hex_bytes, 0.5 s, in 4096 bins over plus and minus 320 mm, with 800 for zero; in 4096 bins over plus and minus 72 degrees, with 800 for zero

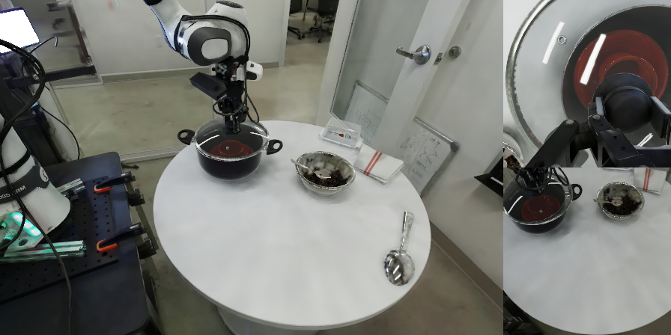R -51 448 751, -1 100 3, -65 -3 76, 45. Camera 649, 2 64 77, 100 -3 0

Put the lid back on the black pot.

79A8D48988037FD7DBF0F
